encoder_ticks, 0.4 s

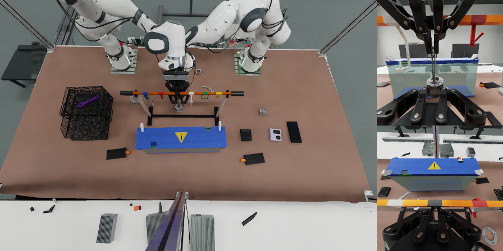R joints 11 12 48 -114 -50 132 87, 446 -34 285, 53 1 -85, 1 -100 0, 13. L joints -58 41 -12 -106 108 100 -145, 468 -34 181, 100 1 -8, 1 -100 -3, 29. Camera 868 27 1050, -31 0 -95, -1 100 0
2171,2188,2589,748,1476,3544,3033,13,1385,2512,1912,844,3282,3187,396,29

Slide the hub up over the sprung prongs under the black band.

2170,2189,2588,746,1476,3543,3032,0,1378,2534,1914,855,3287,3177,384,0
